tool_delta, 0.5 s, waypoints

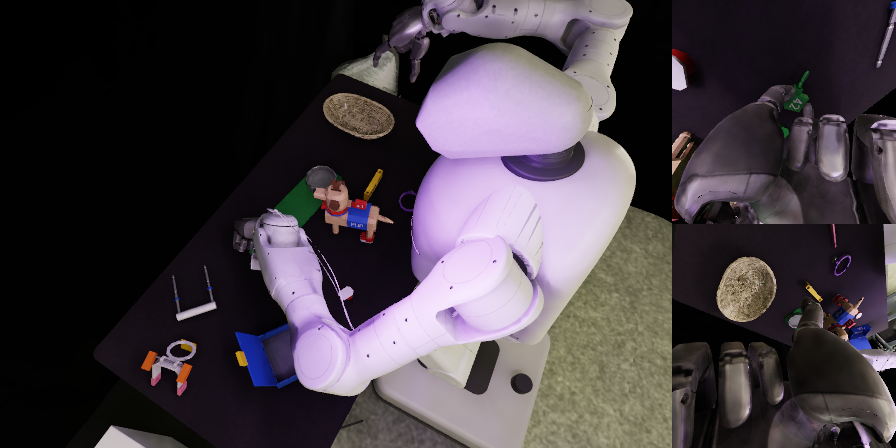R 174 769 949, 0 100 0, 84 0 -54, 94, tips -64 -41 199, -64 -156 198, -26 -77 96, -5 -81 91, 14 -87 80. L -216 1006 508, -28 94 -19, -71 -7 70, 25, tips -41 79 195, -42 114 196, -22 72 103, -2 75 100, 16 82 87. Camera 1045, 0 86 51, 100 0 0

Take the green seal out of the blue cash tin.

R500500500500500500500 L496503505500500500483t500499500
